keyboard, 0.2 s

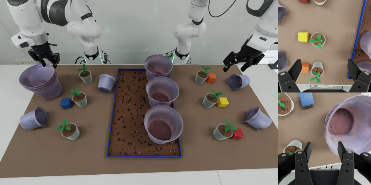R -490 543 570, -17 99 2, -99 -17 2, 55. L 462 462 468, -3 100 1, -100 -3 -7, 88. Camera 802, 2 81 58, 100 -2 0

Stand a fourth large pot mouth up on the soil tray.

R> a8 f13 s3 e2 x1
